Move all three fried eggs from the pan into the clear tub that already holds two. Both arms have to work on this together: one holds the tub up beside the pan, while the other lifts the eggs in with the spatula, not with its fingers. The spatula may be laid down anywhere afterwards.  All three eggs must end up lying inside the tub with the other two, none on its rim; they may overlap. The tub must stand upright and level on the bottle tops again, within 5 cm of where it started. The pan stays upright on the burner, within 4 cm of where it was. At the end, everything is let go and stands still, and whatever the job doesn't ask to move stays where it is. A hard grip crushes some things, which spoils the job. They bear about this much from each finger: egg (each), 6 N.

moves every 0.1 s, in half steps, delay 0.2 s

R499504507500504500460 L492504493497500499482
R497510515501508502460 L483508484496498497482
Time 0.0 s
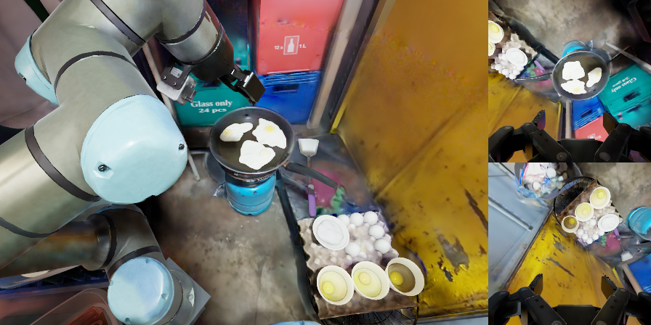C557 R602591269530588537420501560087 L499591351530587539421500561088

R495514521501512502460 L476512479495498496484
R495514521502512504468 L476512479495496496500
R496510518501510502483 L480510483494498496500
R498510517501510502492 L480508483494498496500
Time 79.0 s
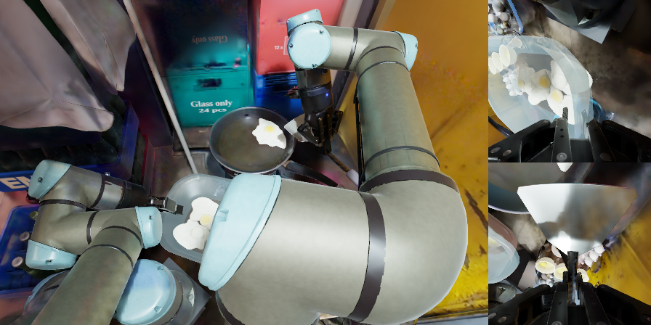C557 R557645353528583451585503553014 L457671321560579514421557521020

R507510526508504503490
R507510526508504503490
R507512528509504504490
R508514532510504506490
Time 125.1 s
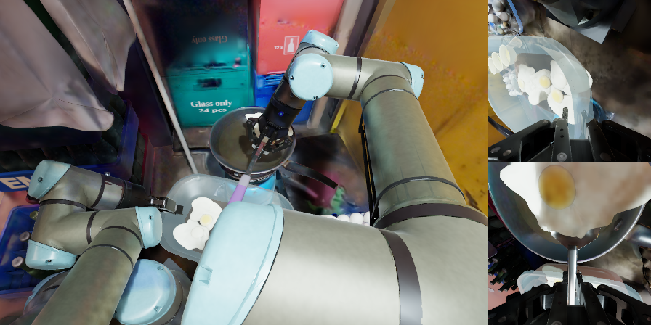C557 R510651352461587469589527464014 L457671321560579514421557521020

R508494471498482501490
R507494470497484499490
R507494465497482499490
R508492467498482501490
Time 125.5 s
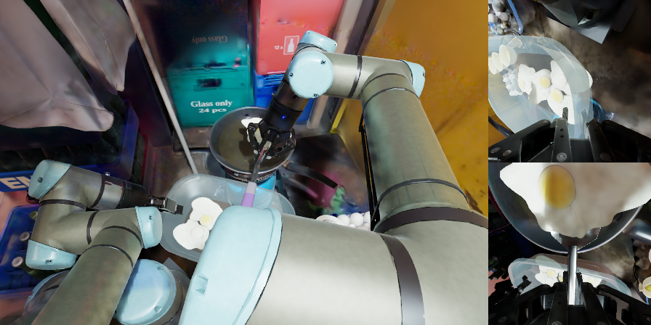C557 R512650346465586463593527474014 L457671321560579514421557521020

R507494470498482501490
R508496471498482501490
R507496470497482499490
R508496467497482499490
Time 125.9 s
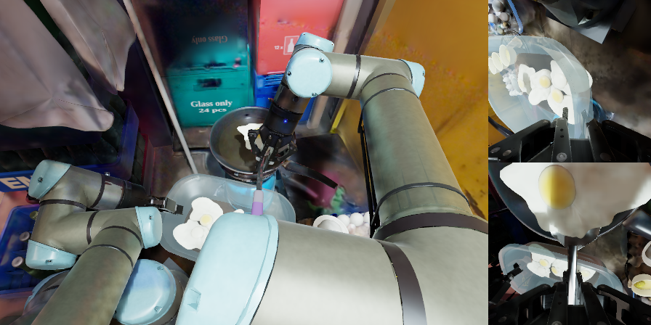C557 R513649341469585458595527484014 L457671321560579514421557521020

R507494465497482499490
R507496470498484501490
R505496470496484500490
R507496470496482500490
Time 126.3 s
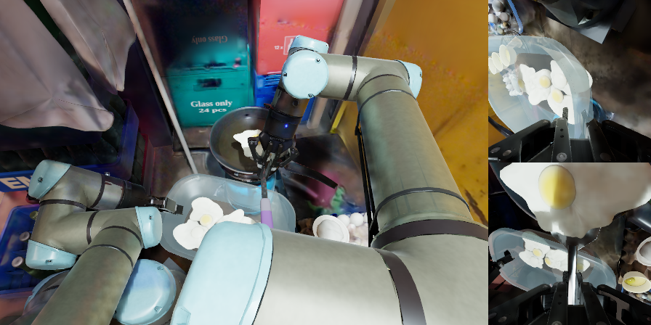C557 R514649335474585453596526495014 L457671321560579514421557521020

R508496467496480500490
R509496466497480499490
R506498472497484499490
R506498472497484499490
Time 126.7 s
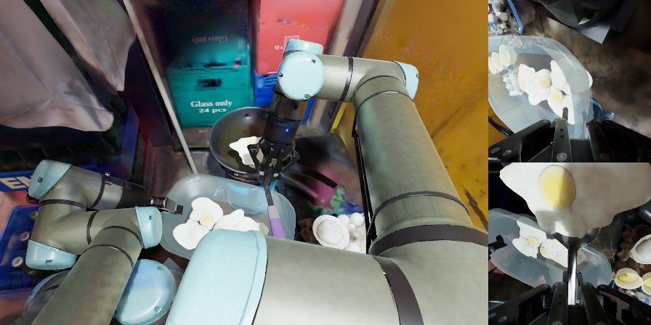C557 R516648330480583448596527505014 L457671321560579514421557521020

R507498470497484499490
R509498464497482499490
R509498464495480498490
R506498472496484500490
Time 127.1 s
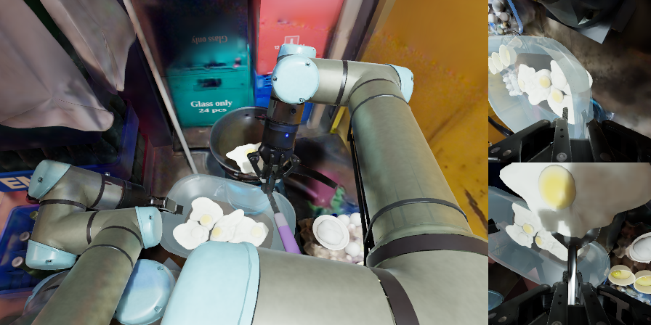C557 R517648324486582445595526515014 L457671321560579514421557521020

R506498472497484499490
R508498471497484499490
R508498467496480497490
R508498467495480498490
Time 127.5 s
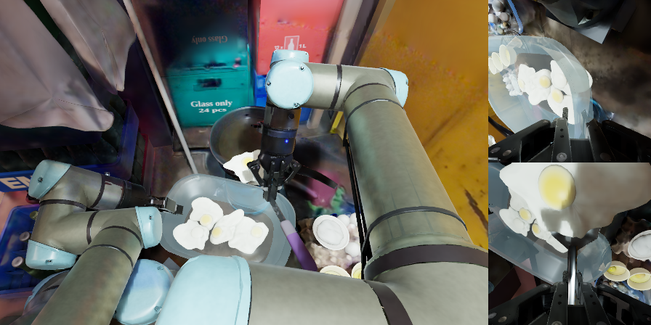C557 R518648318494581442593526526014 L457671321560579514421557521020

R506498472497484499490
R508498471497484499490
R508498471497484499490
R508500467496480497490
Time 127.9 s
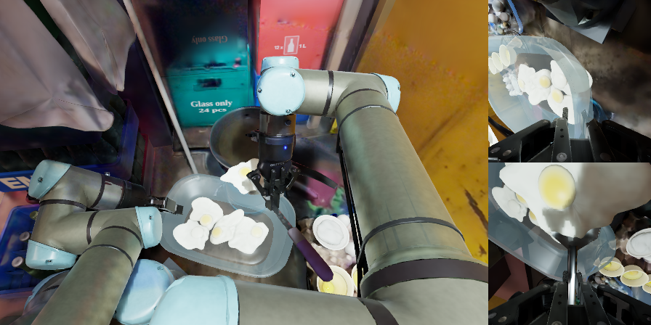C557 R520648314500579439590526535014 L457671321560579514421557521020

R509500469496480497490
R508498471498484496490
R509498473498484496490
R508498471498484496490
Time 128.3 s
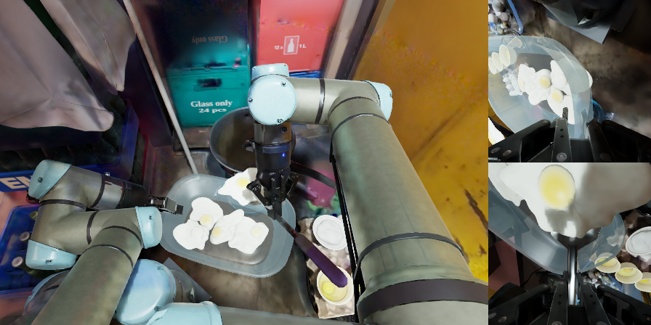C557 R521648308509578438586526545014 L457671321560579514421557521020

R508500467496480497490
R508498467496482497490
R507500474497484499490
R507498474499484498490
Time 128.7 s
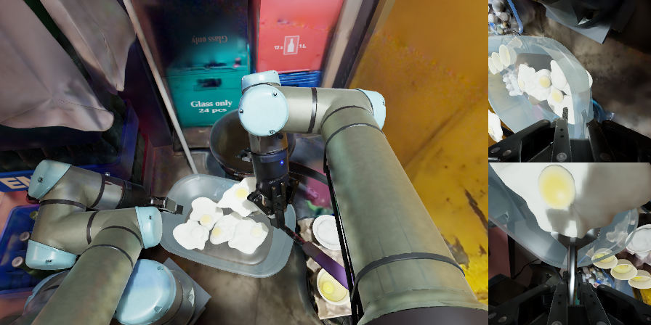C557 R522648303517577438581525553014 L457671321560579514421557521020

R508500471498482496490
R508498467498480496490
R509500469496482497490
R507498474497484499490
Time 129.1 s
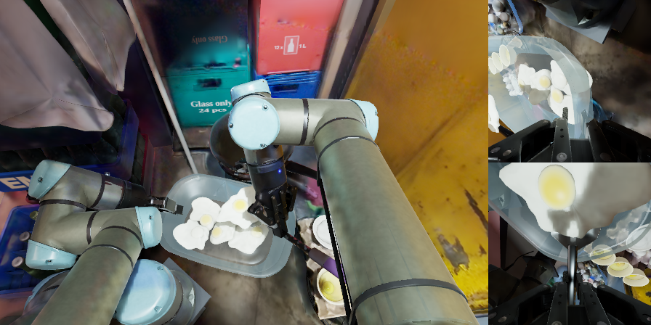C557 R524648297525575439575525561014 L457671321560579514421557521020

R500510482495488494490
R491520491492488488490
R486528494490490485490
R489520497492492488490
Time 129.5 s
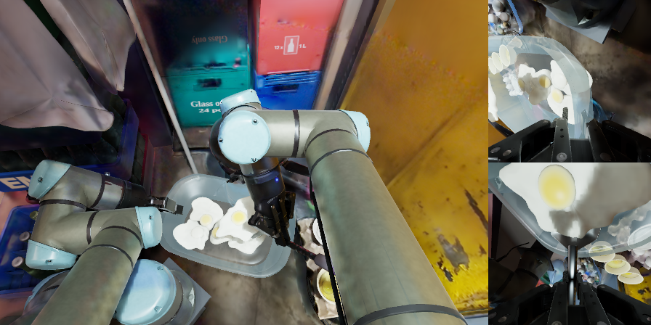C557 R524649293533573440569525568014 L457671321560579514421557521020

R490518503493496490490
R488520508493500490490
R485526510492500488490
R487524509493500490490
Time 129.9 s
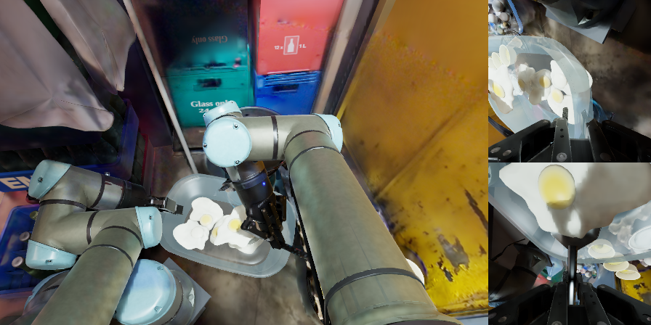C557 R522653293541567438568524569014 L457671321560579514421557521020

R487520509492500488490
R488518511491500487490
R488504508489500483490
R492490506486500482490
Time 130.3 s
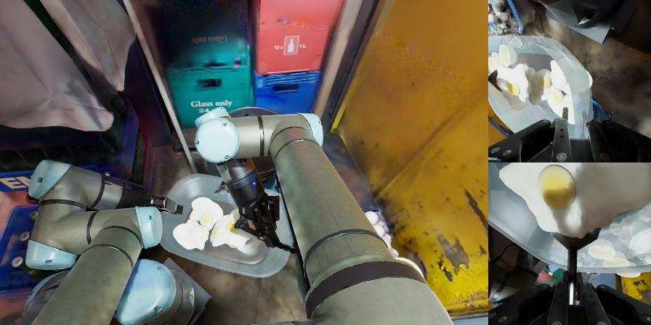C557 R520657295545560434570522568014 L457671321560579514421557521020

R492478506486500482490
R492480506486500482490
R500480500490500485490
R508480494491500487490
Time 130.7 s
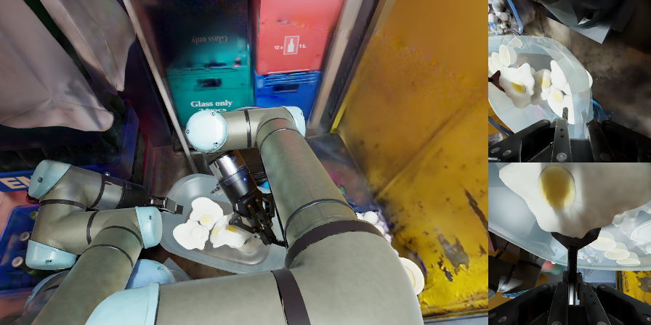C557 R518655296551549430572520567014 L457671321560579514421557521020

R516480487495500491490
R520482487496500493490
R520486485
R519480488500500500490
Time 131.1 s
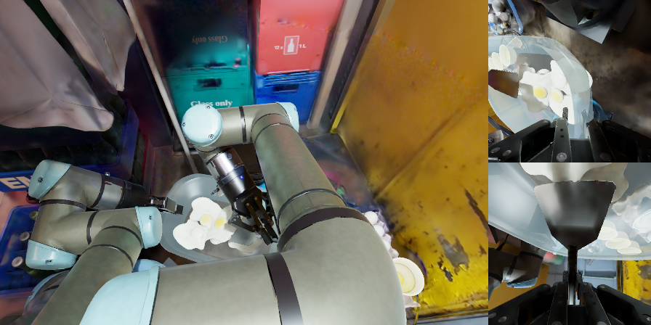C557 R519652295555542427573518566014 L457671321560579514421557521020

R516476487502502504490
R517472489503500505490
R514472488505500504490
R514472488505500504490
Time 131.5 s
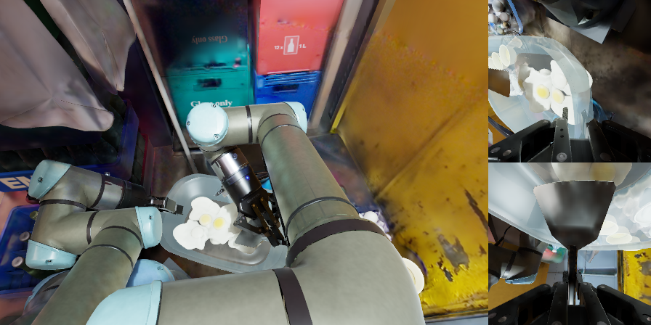C557 R522648293554542427573518566014 L457671321560579514421557521020

R515472490505502506490
R515472490504500507490
R512472489505500506490
R512472489505500506490
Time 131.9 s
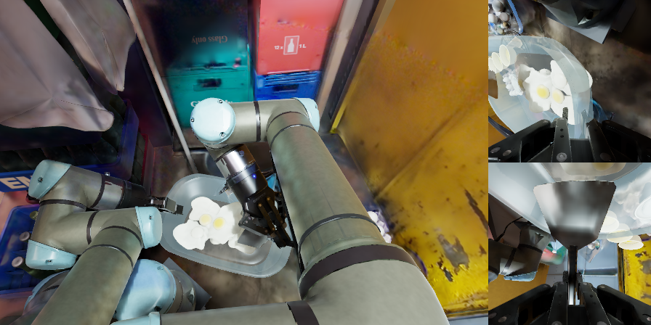C557 R525643291553546428573519566014 L457671321560579514421557521020

R513474491505500506490
R508484494
R503494496
hold
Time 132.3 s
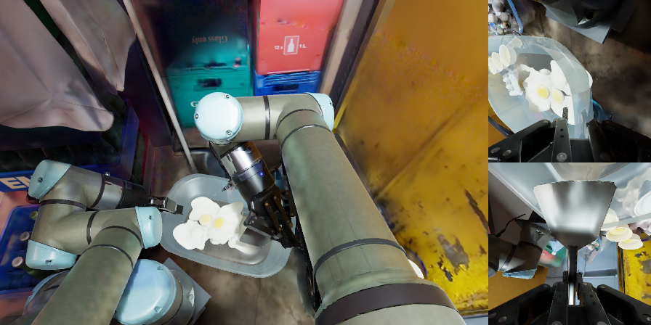C557 R527638290551550430572520567014 L457671321560579514421557521020

hold
R505500511503504501490 L493498499
R509502522504506503490 L485496501500496500490
R512502532505508504490 L479494502500494500490
R512504532505506504490 L477494503500492500490
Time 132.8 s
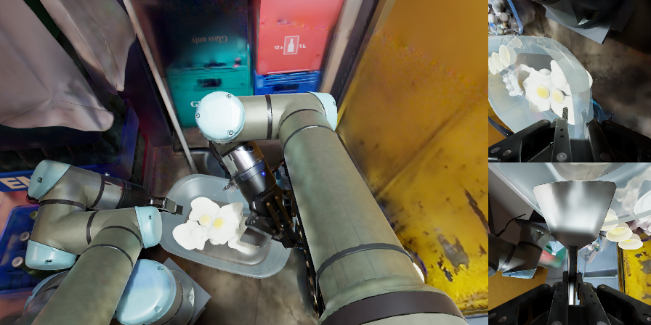C557 R528638290550551430572520566014 L457671321560579514421557521020

R509502527504506503490 L480494501500494500490
R509502527504506503490 L480494501502492499490
R509502527504506503490 L479494502502492499490
R512504532505506504490 L474494502500492500490
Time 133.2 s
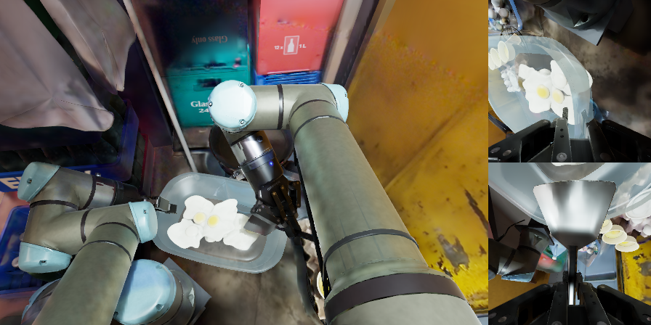C557 R530638296546554430574520564014 L453670321560579516420557517020

R512504532505506504490 L474494502500492500490
R512504532505508504490 L476494501500492500490
R511502530505508504490 L476494501500492500490
R511504530505508504490 L476494501499492498490
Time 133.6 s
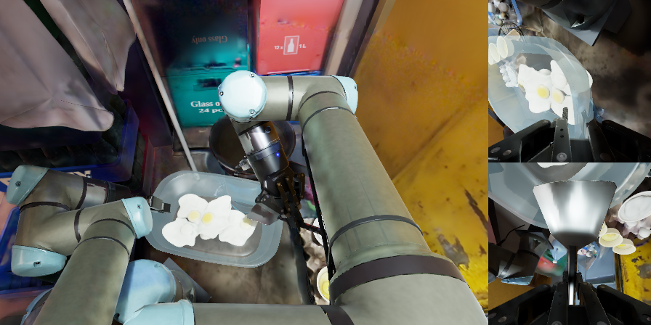C557 R532639301542557429576520561014 L448669322559578520419557513020

R510502529505506504490 L476496501500492500490
R510504529504506503490 L478496500500492500490
R509502531504506503490 L476494501500494500490
R512504532505506504490 L473494500500494500490
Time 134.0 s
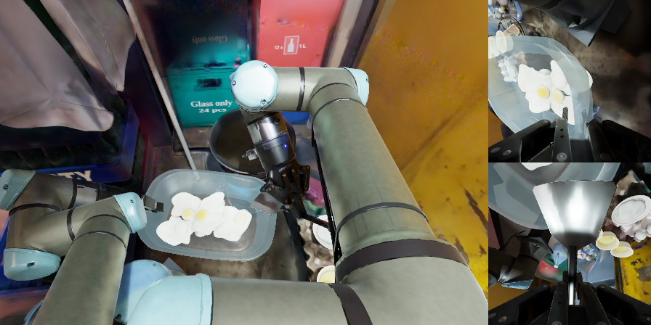C557 R534639306537560429579520558014 L444668322558578523419558509020

R512502532505506504490 L473496500500492500490
R511504530505506504490 L474496498500492500490
R510504533505508504490 L472496499500492500490
R511504530505508504490 L472494499500494500490
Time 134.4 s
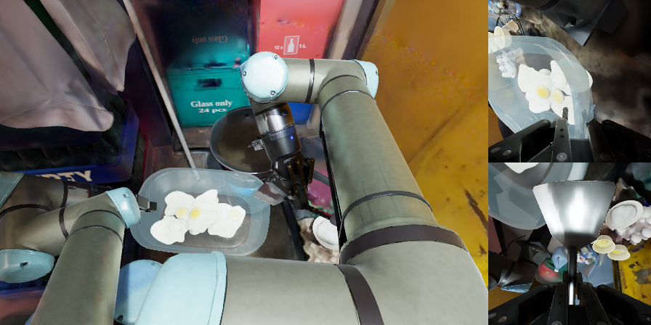C557 R536639312533563430580520556014 L440667322557578525418558506020

R510504529505506504490 L478496500500494500490
R510504529504504503490 L477496498500494500490
R511504530504506503490 L476498497500494500490
R512504532506506504490 L473498496500494500490
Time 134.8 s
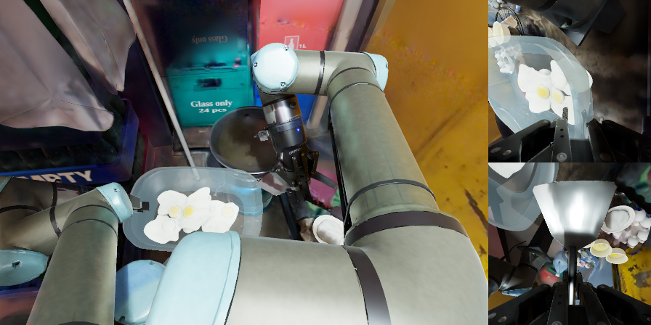C557 R537640317529566430582521553014 L435667322556578528418558502020

R511504530506506504490 L473500496499494498490
R512504532505506504490 L473500496500494500490
R512504532504506503490 L473498496500494500490
R512504532505506504490 L476498497500494500490
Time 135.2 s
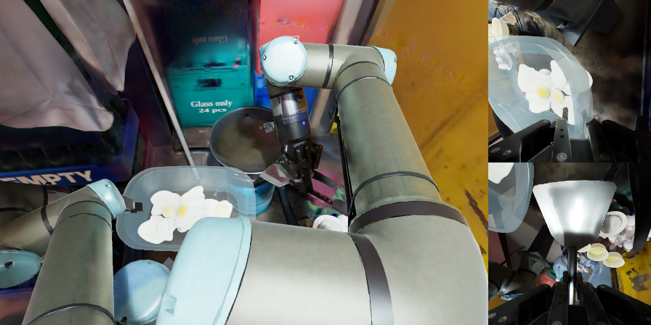C557 R539640322525569432584520551014 L430666321555578530419558499020

R509504527504506503490 L476498497500494500490
R510504529505506504490 L476500497
R510504529504506503490 L475500495500496500490
R512504532506506504490 L474500493500496500490
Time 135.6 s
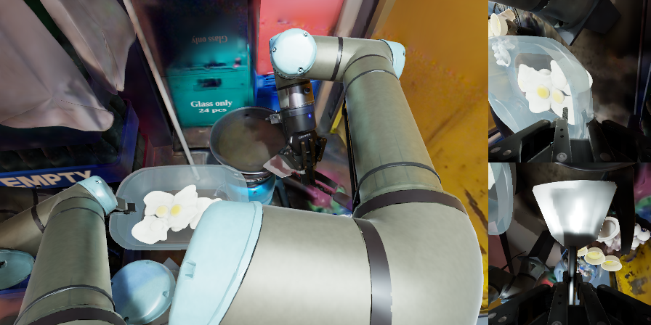C557 R541641328521571433585521548014 L426666320554578532419558496020

R512506532505506502490 L474500493500494500490
R512506532506506504490 L474500493
R512506532505506502490 L474502493500494500490
R512506532506506504490 L474502493
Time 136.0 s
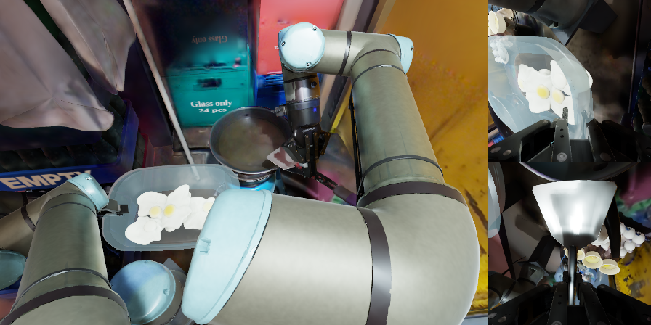C557 R543641333517574435586520546014 L421666319553578534419558494020

R510506529505504502490 L477502494500494500490
R510506529505504502490 L475500495
R511506530505504502490 L476500492499496498490
R512506532505506502490 L474500493500496500490
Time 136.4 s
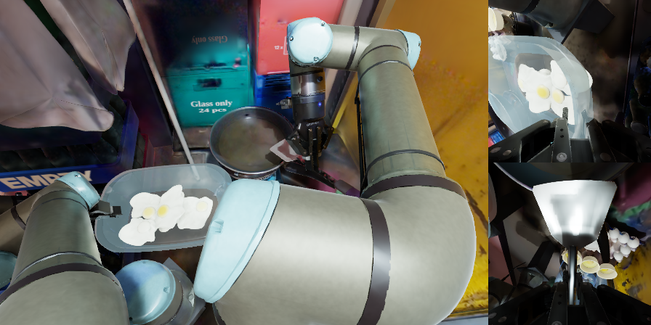C557 R545642339514576437588520544014 L417667318552578535419558492020

R512506532506506504490 L474502493
R512506532506504504490 L474502493498496501490
R512506532506504504490 L474500493498496501490
R512506532505504502490 L474500493500494500490
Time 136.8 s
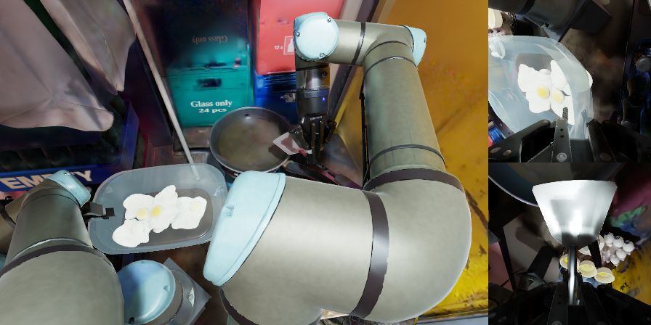C557 R547643344511579440589520542014 L412667317551578536419558490020

R512506528505506502490 L477500494
R512508528505504502490 L476502492500496500490
R511508530505504502490 L477500494500496500490
R512508532505504502490 L474502493
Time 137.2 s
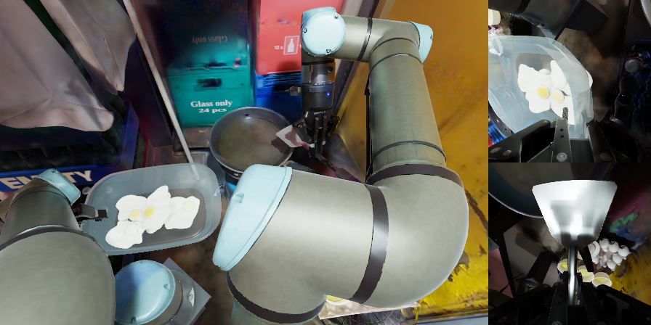C557 R549643349508581442589519540014 L408667316550578538420558487020

R512508532507504501490 L474500493500496500490
R511508530507504501490 L474500493500496500490
R512508532507504501490 L473500491500494500490
R512506532505506502490 L474502493
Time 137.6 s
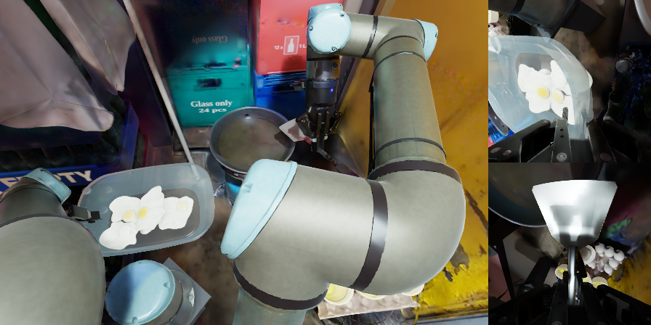C557 R551644355506584446590519539014 L403667314549578539420558486020

R511506530505504502490 L476502492500496500490
R510508529505504502490 L477502494498496501490
R512510528507502501490 L476502492498494501490
R513510529507504501490 L474500493
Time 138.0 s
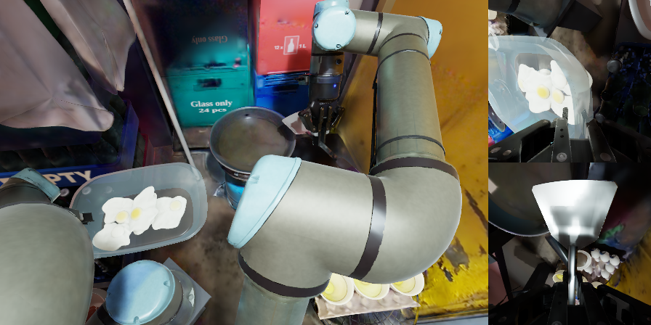C557 R553645360504586449591518537014 L399667313548578540420558483020

R512508532507504501490 L474500493500496500490
R512508532507504501490 L474500493500496500490
R512510532506504499490 L474502493
R512510532506504499490 L473502491500496500490
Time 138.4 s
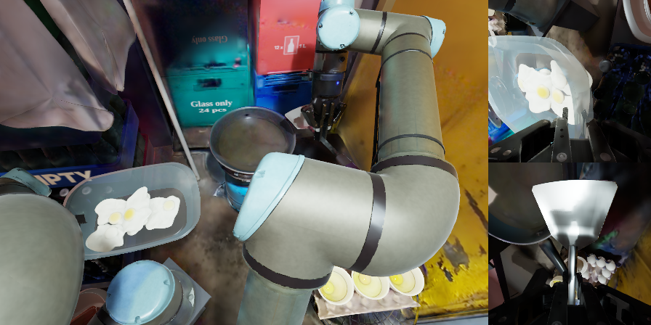C557 R555646366503588453592517536014 L394667312547578541421558481020

R510508529506504499490 L476502492
R510510529507502501490 L478502491499494498490
R512512528507502501490 L477502494
R513514529507504501490 L476502492
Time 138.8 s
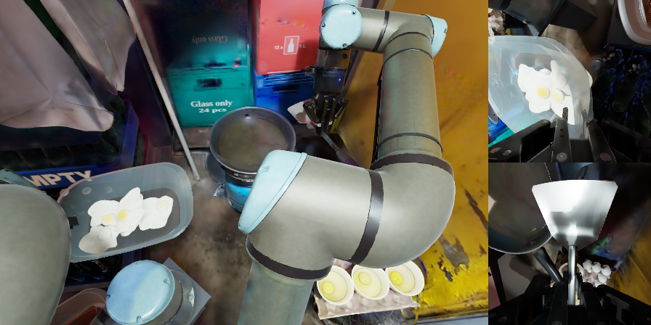C557 R557648371502590456593515535014 L390667311546578542421558479020

R513514529507504501490 L474500493500496500490
R511516530505504502490 L473502491
R511516530505502502490 L473502491500496500490
R511514530506504499490 L474502493500496500490
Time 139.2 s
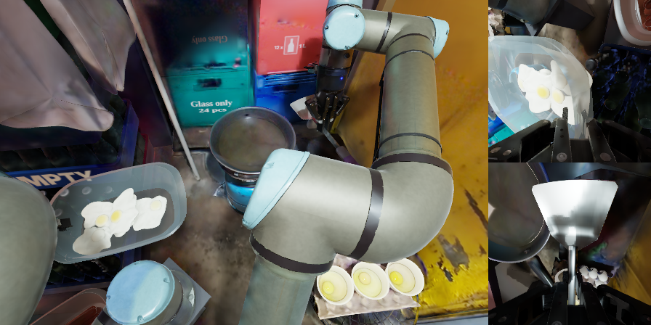C557 R559650376501592461593513534014 L385668310545578543422558477020

R509512527506502499490 L478500493
R511516526506504499490 L478502493
R510522524 L476502492500498500490
R510524524505502502490 L475504490
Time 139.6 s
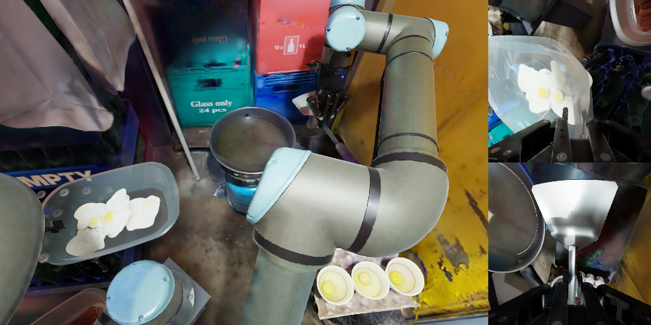C557 R561652381501593464594512533014 L381668308544578545423558475020

R508524525505502502490 L473502491500496500490
R509524522507502501490 L475502490
R510524524504504500490 L473502491500496500490
R510526524504504500490 L475502490
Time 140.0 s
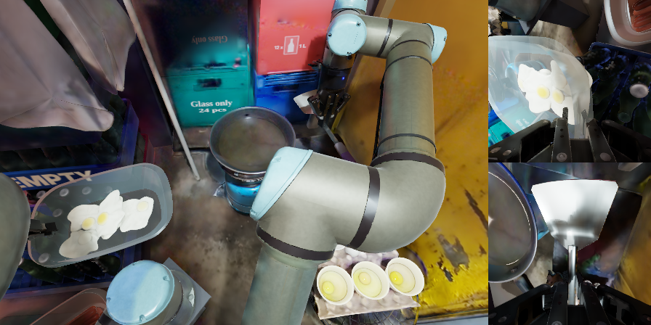C557 R563656386499595467594512532014 L376668307544578545423558474020

R509522522504504500490 L478502491
R506524517 L478502491500498500490
R505528513503502501490 L476504492
R505534513503502501490 L475504490
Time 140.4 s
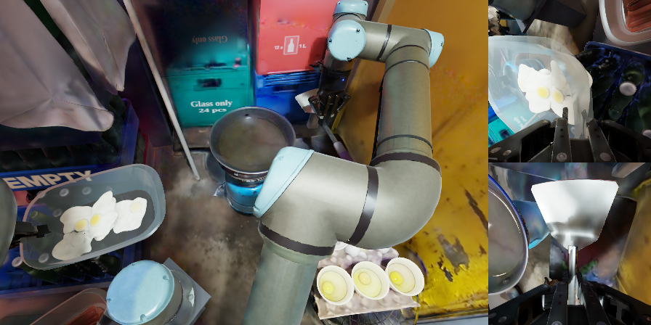C557 R564659390499596470595510530014 L372669305543578546423558473020

R506534515 L475504490500498500490
R507534514503502501490 L475502490
R507534514 L475502490
R506532512504502500490 L475502490500498500490
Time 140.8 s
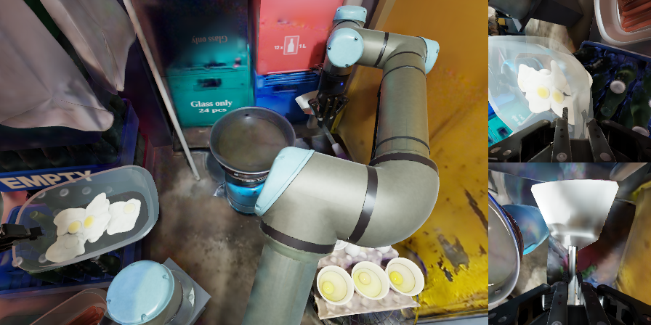C557 R565665392499596472595510530014 L368669304542578547424558472020

R504530512 L478504491
R502530508 L478504491
R504528507 L478504491
R502536504 L477504490498498501490
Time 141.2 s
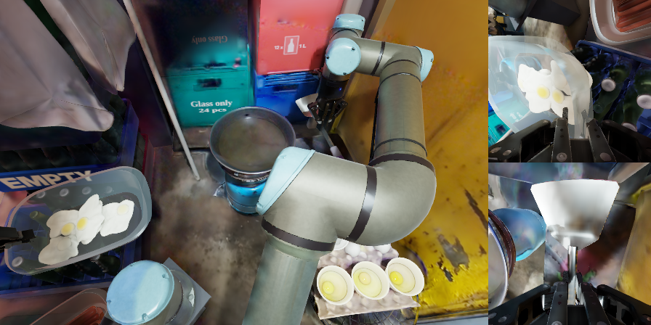C557 R566670394498597474595509529014 L363670303542578547424558471020

R502538504503500501490 L475504490
R502538504 L475504490
R502536504 L475504490
R503528505 L477504490500498500490
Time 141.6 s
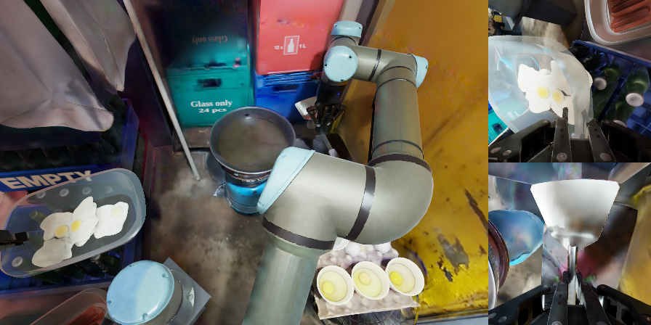C557 R567676395498597475595509529014 L359670301541578547424558470020

R501534502 L478502491
R501534502 L480504492
R500534500 L480504492
R500536500 L479504490
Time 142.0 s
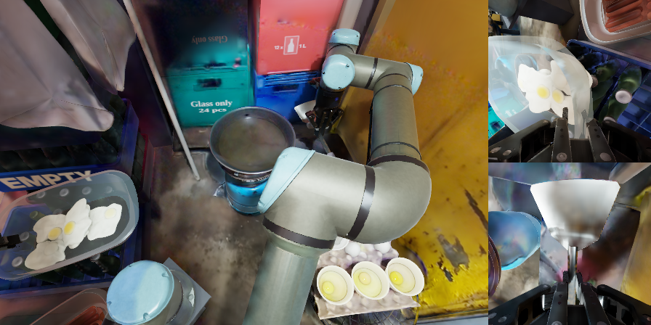C557 R567681396498597476595509529014 L355671300540578548424558470020

R499538498 L479504490
R500538500 L480504492
R500538500 L480504492499498498490
R500536500 L480504492
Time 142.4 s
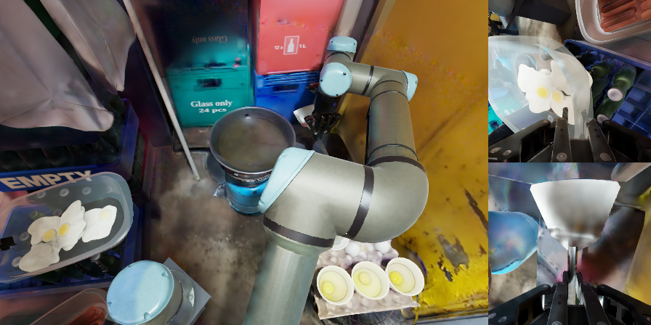C557 R567687396498597476595509529014 L351671298540578548424558470020

R501534497 L482504491
R501534497 L487506493
R499536498 L491506496
R500538500 L494508496
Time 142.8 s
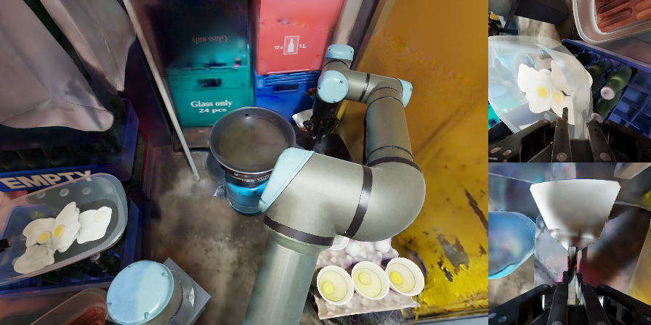C557 R567692396498597476595509529014 L348672297540578548425558469020

R500538500 L494508496
R500538500 L494508496
R499538498 L495508498
R499536498 L495508498
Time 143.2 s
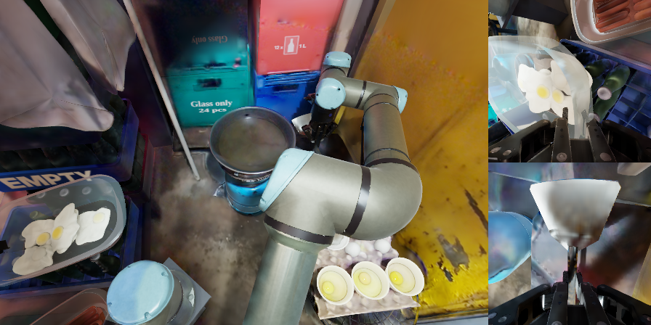C557 R567698396498597476595509529014 L347673296541578548425558469020

R499534498 L495508498
R500534500 L496508497
R500536500 L496508497
R499538498 L499508498
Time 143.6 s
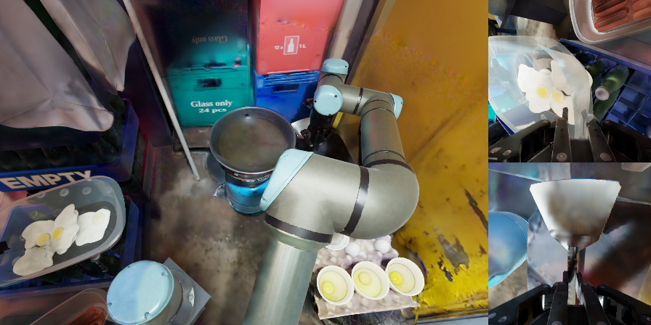C557 R567704396498597476595509529014 L346675296540578548425558469020

R499536498 L501508497
R499534498 L502508499
R500532500 L501508497
R499530498 L499508498
